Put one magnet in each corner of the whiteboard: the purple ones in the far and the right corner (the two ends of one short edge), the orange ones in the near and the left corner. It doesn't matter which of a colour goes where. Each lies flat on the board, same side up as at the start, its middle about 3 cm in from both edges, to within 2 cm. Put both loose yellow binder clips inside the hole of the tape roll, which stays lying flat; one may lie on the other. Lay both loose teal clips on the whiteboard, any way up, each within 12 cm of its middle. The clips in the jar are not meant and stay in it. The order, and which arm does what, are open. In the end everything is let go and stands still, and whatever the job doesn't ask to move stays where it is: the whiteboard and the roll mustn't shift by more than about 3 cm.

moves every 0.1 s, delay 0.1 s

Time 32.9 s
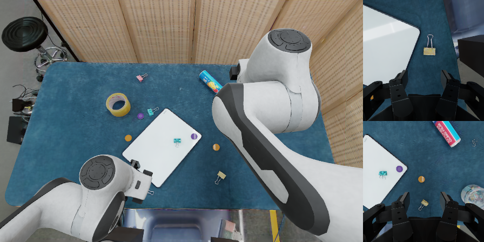C569 R546648308500600500600500500050e556548195 L458689261499600501468500405055e431549178

R540496492 L511545488500505499500e563501542
R540497492 L508545489500506499500e550503551
R540497491 L508546489501506500500e534503565
R539497491 L508538491500505499500e518502560
R538497490 L508528492498503498500e504501551
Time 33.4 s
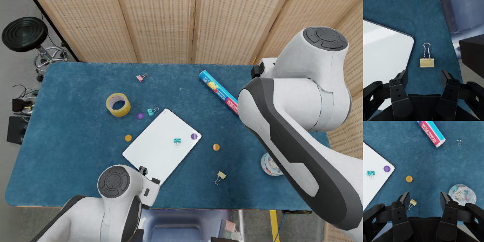C569 R560647308500600499600500500050e559548194 L461701258497600502463501407055e446548188

R538497490 L508517495498501496500
R538497490 L506509499499501496500
R538497491 L506504502500501497500
R538497491 L505503502
R538497492 L505502502
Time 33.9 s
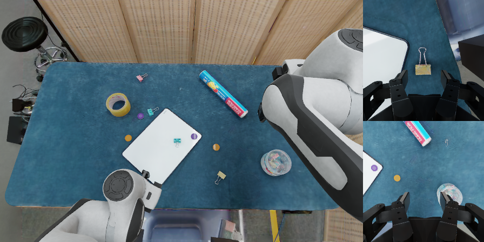C569 R575647307500600499600500500050e560548194 L462706255498600500461500408055e448549198

R538497493 L504503502
R538498494 L504503501
R538498494 L504502501
R538499495 L503502500
R538501496 L502501500
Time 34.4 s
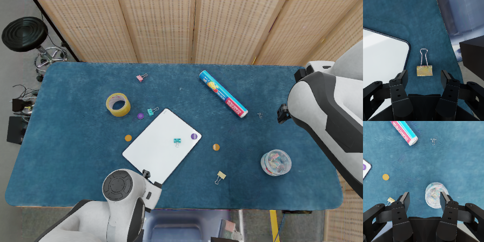C569 R589646305500600500600500500050e562548194 L463706256500600501461500408055e448549199

R536502497
R533503499
R528504500
R519504501
R515505501
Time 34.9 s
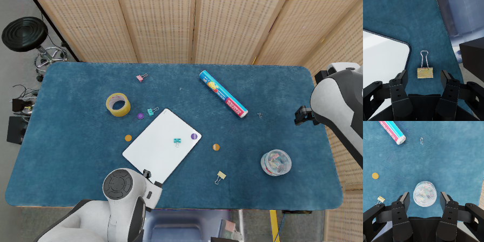C569 R601645304500600501600500501050e564548194 L463707256501600500461500408055e448549201

R512505501
R512504501
R513504501
R513504501
R513504501
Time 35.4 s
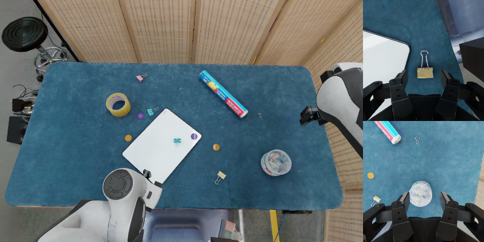C569 R605646304501600500600499501050e564549196 L463707256501600500461500408055e448549201

R512504501
R508504501 Le505501494
R505504501 Le505501494
R502504501 L498498501
R501504501 L498497503
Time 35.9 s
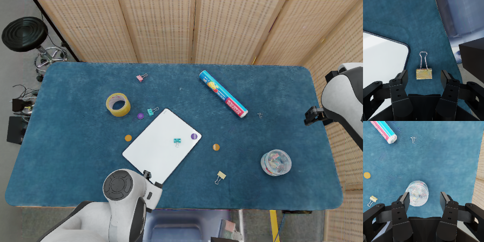C569 R608646304501600500600499501050e564549197 L463707255501600500461500408055e448549201

R501503501 L498497503
R501503501 L499497502
R500502502 L499498501
R498501502
R497500502
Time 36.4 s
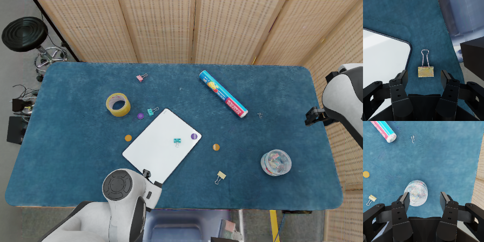C569 R609647304501600500600499502050e564549197 L463706256500600501461501408055e449549200

R497500501 L500500498
R497500500 L500501498
hold
hold
hold
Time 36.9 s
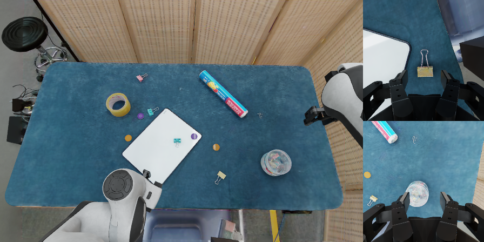C569 R608647304500600500600500502050e564549198 L463706256500600501461500408055e449549199

hold
L501506500499499500500
L501510500499498500500
L501514500499497500500
L504516499500496498500
L508514498498495496500
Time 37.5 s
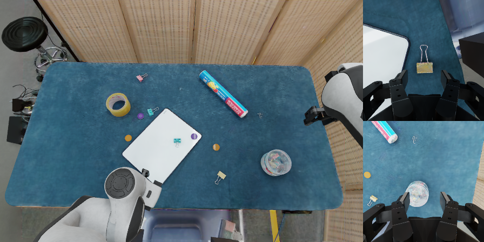C569 R608647304500600500600500502050e564549198 L460707257496600500461498408055e449549201

L513511496498496494500
L516507496499497493500
L518505497500498493500
L518503497501499494500
L517503497501499495500
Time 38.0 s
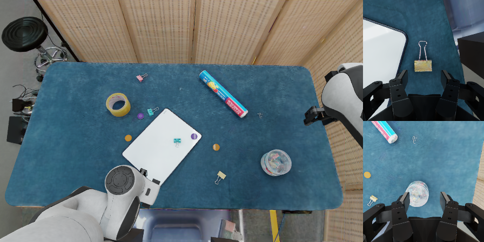C569 R608647304500600500600500502050e564549198 L459710257495600498464497407055e446549208

L515503496500499495500
L510503496499499496500
L505502496499499497500
L501502497
L498501498
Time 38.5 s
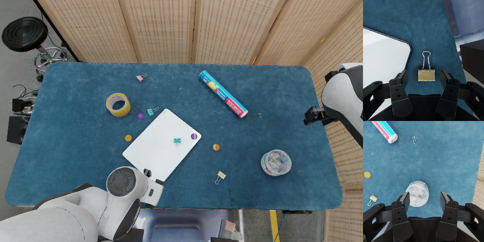C569 R608647304500600500600500502050e564549198 L464710257500600499465499406055e442550211

L497500499
L496500499
L496500500
L496500500
L496500500
L497499501
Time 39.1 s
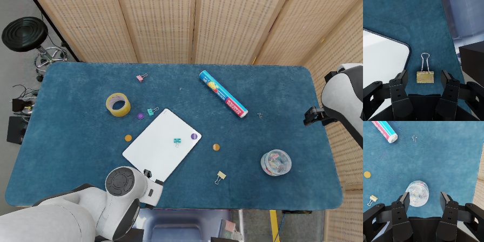C569 R608647304500600500600500502050e564549198 L464710256501600498465498406055e441550212

L497499501
L496499501
L496499501
L496499501
L496499501
L497500500
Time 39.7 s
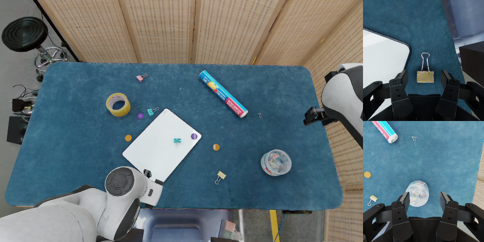C569 R608647304500600500600500502050e564549198 L464710256501600498465498406055e442550212

L498500500
L498501499
L499501498
L500501497
L500501497
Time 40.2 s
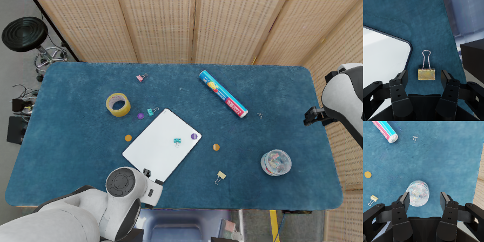C569 R608647304500600500600500502050e564549197 L463710257499600499464499407055e443549211

L500501498
L500501498
hold
hold
hold
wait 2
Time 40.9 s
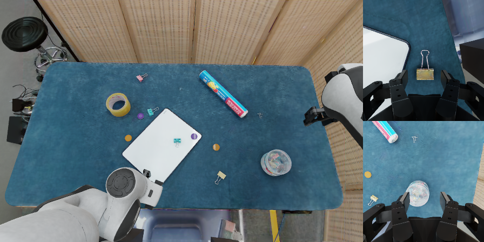C569 R608647304500600500600500502050e564549197 L463710256499600499464499407055e443549211

L502500500
L502500500
L503500500
L503500501
L503500501
L503500502
L503500502
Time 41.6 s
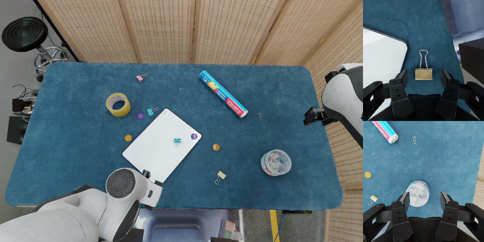C569 R608647304500600500600500502050e564549197 L462710256499600499464498407055e443549211

L503499502
L504499501e500500501
L504499501
L503499501
L502499502
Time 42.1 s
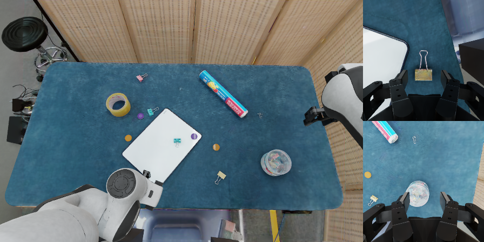C569 R608647304500600500600500502050e564549197 L463710255499600499465498406055e443549211

L501499503
L502499502
L502500501
L502500500
L502500499
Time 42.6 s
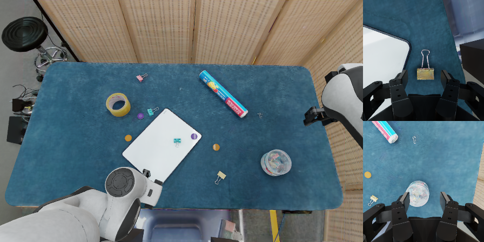C569 R608647304500600500600500502050e564549197 L463710256500600499465499406055e443550211

L502501499
L501501499
hold
hold
hold
hold
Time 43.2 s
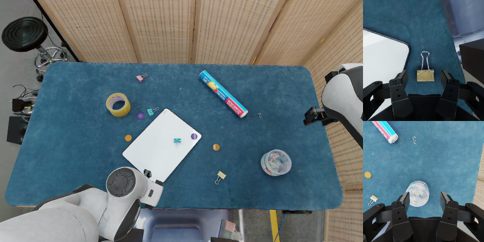C569 R608647304500600500600500502050e564549197 L463710256500600498464498407055e443550211

hold
hold
hold
hold
hold
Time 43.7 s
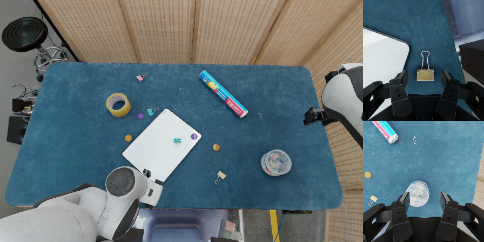C569 R608647304500600500600500502050e564549197 L463710256500600498465498407055e442550212

L499501498
L499501498
L499501498e494500504
L499501499e494500504
L499501499e494500504
L499501498
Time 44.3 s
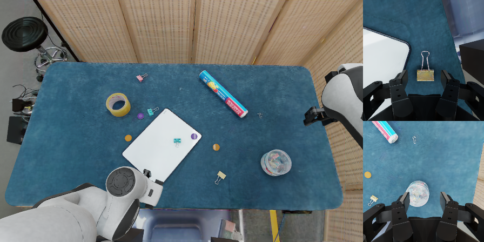C569 R608647304500600500600500502050e564549197 L463710256500600498464498407055e442550212

L502501497
L502501497
hold
hold
hold
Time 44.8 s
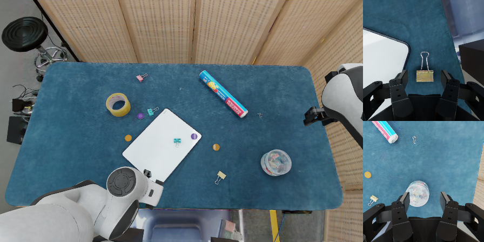C569 R608647304500600500600500502050e564549197 L463711256499600498464498407055e441550212

hold
hold
hold
hold
Le500500500
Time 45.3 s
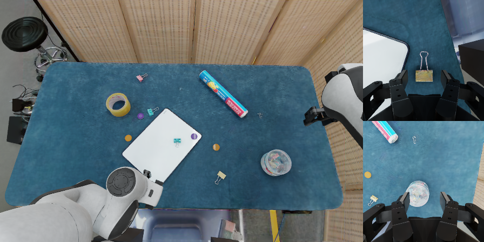C569 R608647304500600500600500502050e564549197 L463711256499600498464498407055e441550213

Le500500500
L501500501500500500500e499500501
Le499500502
L502500501499499499500e499500502
L502501501e499501503
L503501501e499501504
L504502500498500499500e500501505
